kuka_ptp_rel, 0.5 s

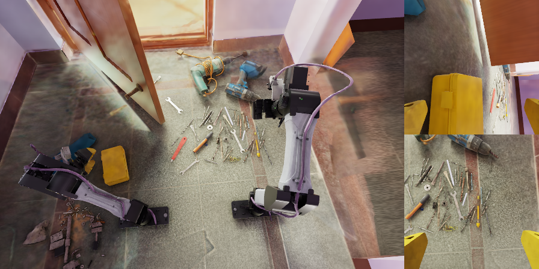R joints -13 76 97 -82 -6 -10, 277 -274 317, 49 0 -87, -2 -100 -1, 94. L joints 67 124 78 -77 65 52, 253 448 86, 74 -57 -36, 11 -42 90, 94. Camera -142 -7 964, 47 -3 -88, -8 -100 -1

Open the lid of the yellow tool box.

L: PTP_REL {A1 -2.41, A2 -3.08, A3 -7.23, A4 6.21, A5 2.64, A6 -4.05}
